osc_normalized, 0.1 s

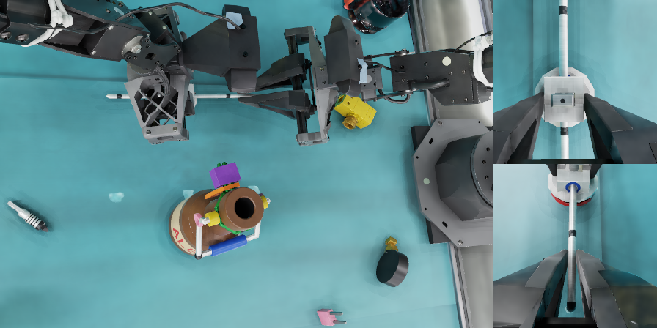R 120 -89 43, 0 85 -53, 100 3 5, 5. L 118 4 45, 2 -52 -86, -100 -1 -1, 28. Camera -114 199 696, 19 -38 -90, -9 -92 37

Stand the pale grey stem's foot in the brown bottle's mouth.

[-0.003, 0.005, 0.001, 0.000, 0.000, 0.000, 1.00, 0.000, 0.000, 0.000, 0.000, 0.000, 0.000, 1.00]
